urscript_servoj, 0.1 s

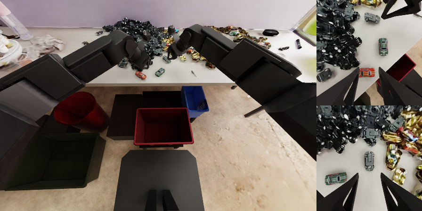R joints -64 15 61 -53 -58 11 61, 754 -64 54, 37 35 -86, 67 -74 -1, 53. L joints 57 -29 -62 88 59 9 -68, 650 91 73, 38 -32 -87, -65 -76 -1, 45. Torso joints 124. Base. Camera 217 27 424, 49 -2 -87, 0 -100 2
servoj([-1.1131, 0.2665, 1.0590, -0.9275, -1.0090, 0.1922, 1.0572]) # right
rq_move(119) # right
servoj([0.9877, -0.5145, -1.0841, 1.5416, 1.0304, 0.1547, -1.1913]) # left
rq_move(140) # left
set_torso([0.124])
set_base([0.000, 0.000, 0.0000])

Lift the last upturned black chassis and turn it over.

servoj([-1.1131, 0.2558, 1.0636, -0.9038, -1.0037, 0.2003, 1.0420]) # right
rq_move(115) # right
servoj([0.9866, -0.5193, -1.0834, 1.5422, 1.0309, 0.1547, -1.1913]) # left
rq_move(137) # left
